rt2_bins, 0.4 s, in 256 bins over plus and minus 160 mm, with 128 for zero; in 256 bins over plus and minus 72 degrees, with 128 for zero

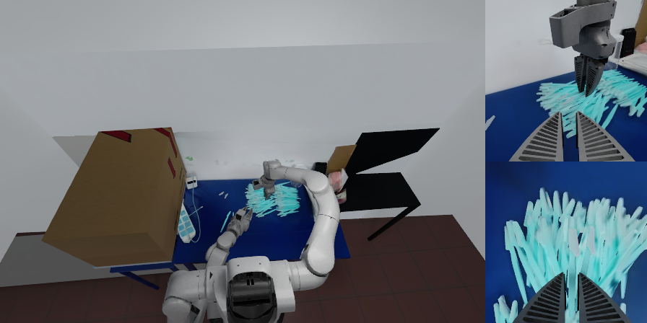R 553 -173 32, 0 1 -100, 99 13 0, 19. L 441 -48 104, 75 -43 -50, -50 -87 0, 20. Camera -129 22 1303, 61 -4 -79, -8 -100 -1

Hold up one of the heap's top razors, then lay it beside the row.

0 128 128 128 128 128 128 232 128 128 128 128 128 128 207
